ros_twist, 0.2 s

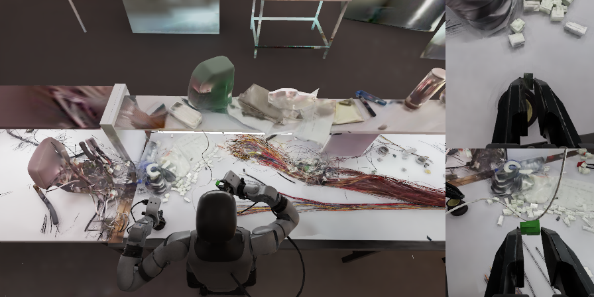R 258 5 182, 41 79 -45, 89 -46 0, 20. L 170 270 68, 60 -10 -79, -16 -99 1, 11. Camera -174 0 1085, 56 0 -83, 1 -100 1

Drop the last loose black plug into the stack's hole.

right_twist: {linear: {x: 0.000, y: 0.000, z: 0.000}, angular: {x: 0.00, y: 0.00, z: 0.00}}
right_gripper: {position: 0.000}
left_twist: {linear: {x: -0.054, y: 0.025, z: -0.003}, angular: {x: -0.01, y: 0.03, z: 0.01}}
left_gripper: {position: 0.000}
